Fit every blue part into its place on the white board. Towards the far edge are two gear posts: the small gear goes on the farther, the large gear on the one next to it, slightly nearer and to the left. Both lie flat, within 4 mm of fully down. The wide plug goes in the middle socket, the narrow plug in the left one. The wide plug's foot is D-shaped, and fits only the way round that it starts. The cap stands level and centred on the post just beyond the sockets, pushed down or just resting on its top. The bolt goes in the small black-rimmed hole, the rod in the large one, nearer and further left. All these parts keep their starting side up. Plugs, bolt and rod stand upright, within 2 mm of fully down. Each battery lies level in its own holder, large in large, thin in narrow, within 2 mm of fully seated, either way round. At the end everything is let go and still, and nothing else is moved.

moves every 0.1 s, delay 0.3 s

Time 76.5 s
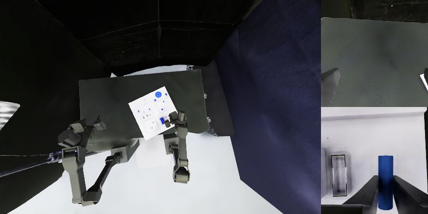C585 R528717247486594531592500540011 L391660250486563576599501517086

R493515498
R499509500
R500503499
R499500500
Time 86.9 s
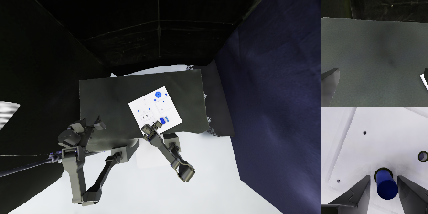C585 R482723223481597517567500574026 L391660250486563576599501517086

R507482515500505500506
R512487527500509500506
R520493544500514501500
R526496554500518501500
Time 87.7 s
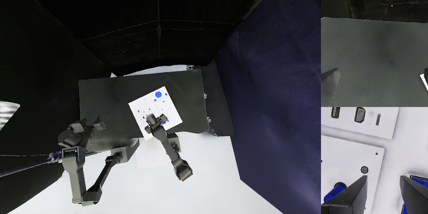C585 R492711242485597520581500558032 L391660250486563576599501517086

R524499552501518500500
R520501543500519500500
R515503535500513500500
R514504531500507500500
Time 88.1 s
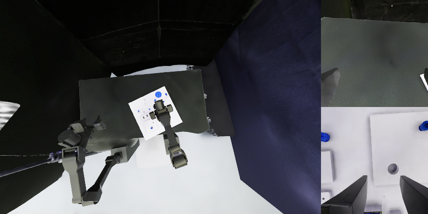C585 R503711266491597524594500535032 L391660250486563576599501517086

R509508521
R504511515
R501508507
R500502503
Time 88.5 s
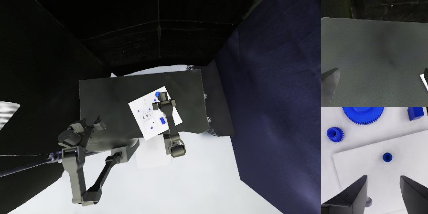C585 R510713279496597525598499519032 L391660250486563576599501517086

hold
hold
hold
R499506502
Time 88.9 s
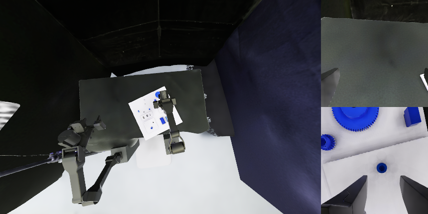C585 R511716281496597524598499519032 L391660250486563576599501517086

R499513504
R499517504
R500516504
R500513504
R499511503
R500507501500500500469
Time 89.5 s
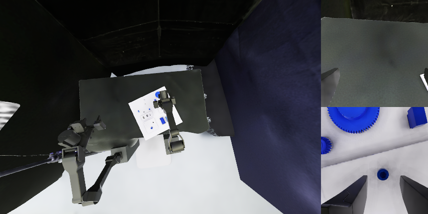C585 R511720283496597525598499519032 L391660250486563576599501517086

R500503500500500500469
R500501500500500500484
R500500500500500500492
R500501499500500500492
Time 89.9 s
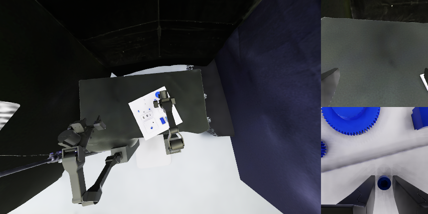C585 R510724284496597525598500519013 L391660250486563576599501517086

R500501500500500500492
hold
hold
hold
hold
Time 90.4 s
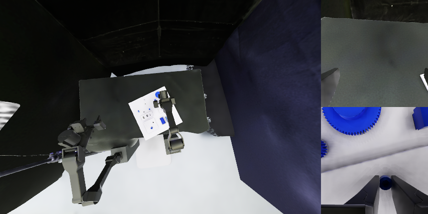C585 R510724284495597525598500519009 L391660250486563576599501517086

R500494500
R500489500
R500486499
R500485499
R500483500
R500482500
R497482493
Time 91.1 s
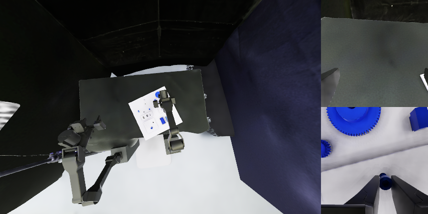C585 R510720283495597524598500519009 L391660250486563576599501517086

R494483486
R490489478500496500492
R487494473500491500492
R481499461500486500492
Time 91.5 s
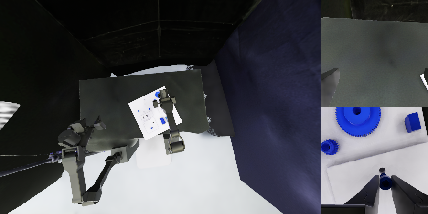C585 R509714282495597525598500520009 L391660250486563576599501517086

R476500451500484500492
R473501445500484500492
R473501444499484500492
R475501448500485500492
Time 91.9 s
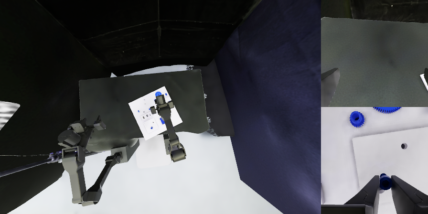C585 R503711269492597524595500533009 L391660250486563576599501517086

R476501452500486500492
R482504462500487500492
R486506472500488500492
R490515479500494500492
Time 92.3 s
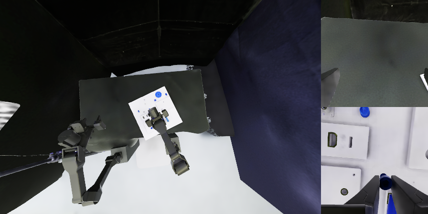C585 R492711248487597521585500553009 L391660250486563576599501517086

R490521481
R495520490
R498517496
R500509500
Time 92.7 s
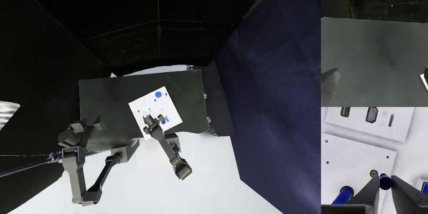C585 R486715237484597519577500564009 L391660250486563576599501517086

R500503500
hold
hold
hold
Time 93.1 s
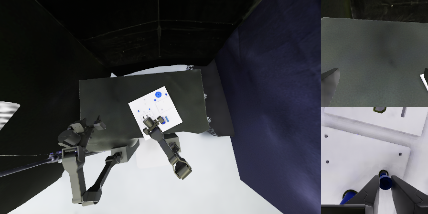C585 R485721235484597520578500563009 L391660250486563576599501517086

R500501500
R500503500
R500505499
R500505499
R500505500
R500505500
R501506500
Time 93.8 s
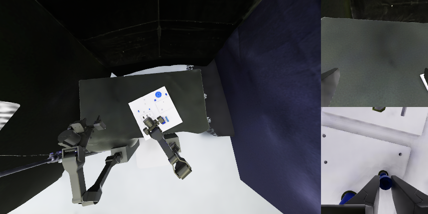C585 R485722235484597520578500563009 L391660250486563576599501517086

R501505500
R501503500
hold
hold
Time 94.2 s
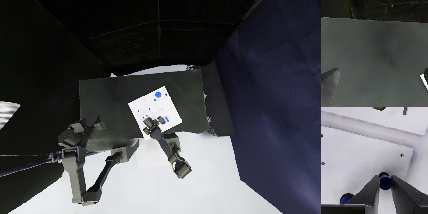C585 R485724235484597520578500563009 L391660250486563576599501517086

hold
R501501500500500500515
R500501499500500500515
R500500499500500500514
hold
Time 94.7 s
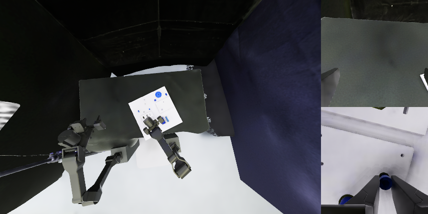C585 R485724235484597520578500563010 L391660250486563576599501517086

hold
hold
hold
hold
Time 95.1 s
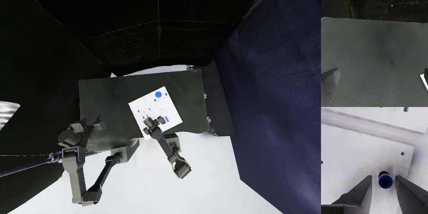C585 R485724235484597520578500563023 L391660250486563576599501517086

R500491501
R500484500
R503482506
R506484511
R514488528501503500510
R520491541500506500510
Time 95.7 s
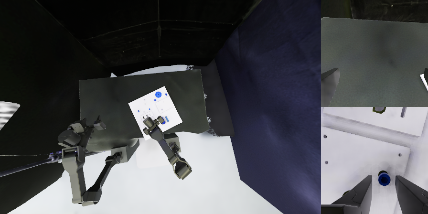C585 R485720236484597520578500563023 L391660250486563576599501517086

R526494550500507500500
R526495553500506500500
R527496554500505499500
R527495554500505499500
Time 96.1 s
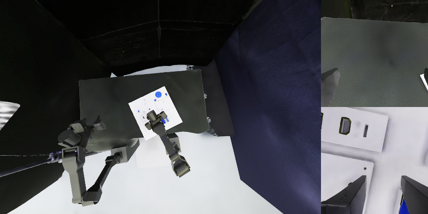C585 R492716248485597521581500558034 L391660250486563576599501517086

R527496554500506500500
R527495554500506500500
R527496553500506500500
R526497552500507500500
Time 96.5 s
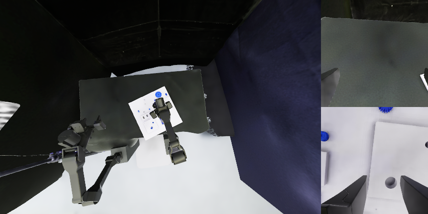C585 R503714269487597522585499552033 L391660250486563576599501517086

R521501544500505500500
R517504537500503500500
R509508524
R504511513
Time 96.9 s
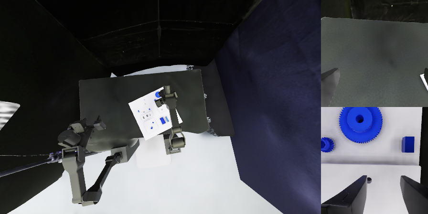C585 R514713290489597523590500544033 L391660250486563576599501517086

R501508505
R500502502
hold
hold
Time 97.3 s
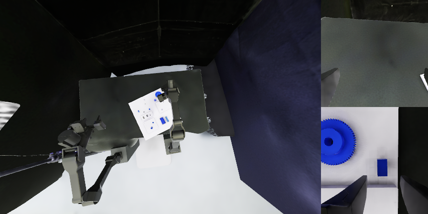C585 R517717299490597523591500542033 L391660250486563576599501517086

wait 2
R499508501500499500500
R498515503500497500500
R498517503
R499515503
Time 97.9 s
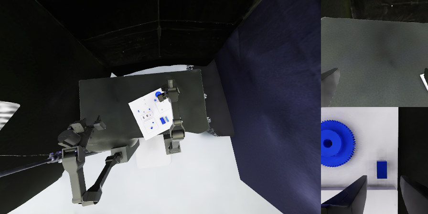C585 R517717299489597523591500542033 L391660250486563576599501517086

R498513503
R499511503
R500506501500500500468
R500502500500500500468
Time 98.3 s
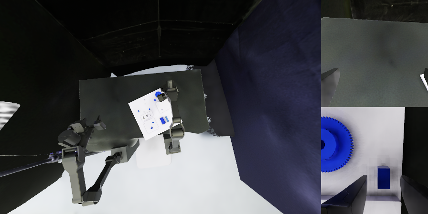C585 R517723300489597523589500545033 L391660250486563576599501517086

R500501500500500500483
R500500500500500500492
R500500500500500500492
R500500500500500500492
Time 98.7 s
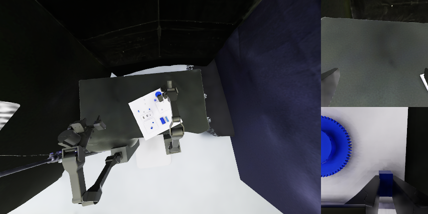C585 R516725301489597523589500545009 L391660250486563576599501517086

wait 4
R498490498
R497480496
R488478485
R479482475
R467492462499501500492
R462498455
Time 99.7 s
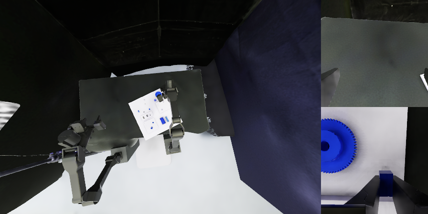C585 R515721300488597523589500545009 L391660250486563576599501517086

R458502450499501501492
R458501451
R458501451
R458501450500501501492
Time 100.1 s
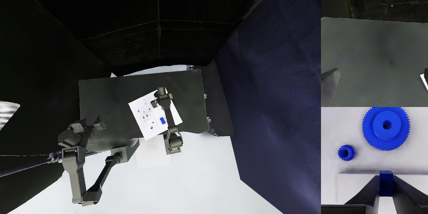C585 R501717284489597522589500545009 L391660250486563576599501517086

R460502453
R462502456
R469505465
R475508471500501500492
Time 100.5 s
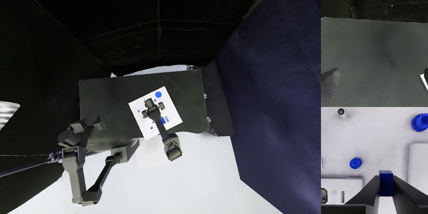C585 R484717265489597523590500544009 L391660250486563576599501517086

R486512484
R494513492
R499508499
R500503499
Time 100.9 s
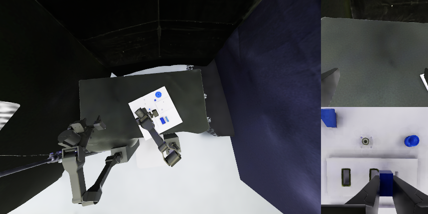C585 R472719252489597523590500543009 L391660250486563576599501517086

hold
hold
hold
R500501500
